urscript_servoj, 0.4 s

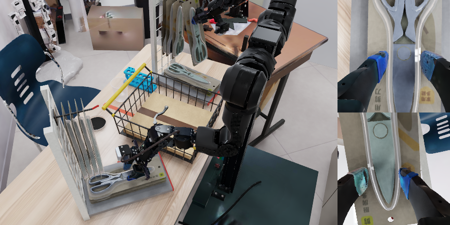R joints -3 134 -15 125 -29 25 -1, 310 -283 354, 69 -14 -71, 30 95 11, 36. L joints -3 0 -18 82 -3 31 44, 290 306 71, 41 47 -78, 74 -67 -2, 39. Camera -96 742 965, 32 -62 -72, -89 -46 0
servoj([-0.0451, 2.3389, -0.2699, 2.1785, -0.5075, 0.4295, -0.0163]) # right
rq_move(153) # right
servoj([-0.0492, 0.0070, -0.3079, 1.4314, -0.0488, 0.5404, 0.7645]) # left
rq_move(145) # left

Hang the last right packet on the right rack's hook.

servoj([-0.1338, 2.3580, -0.2111, 2.1156, -0.4815, 0.4054, -0.0110]) # right
rq_move(215) # right
servoj([-0.0281, -0.0209, -0.2755, 1.5020, -0.0585, 0.5663, 0.8337]) # left
rq_move(81) # left
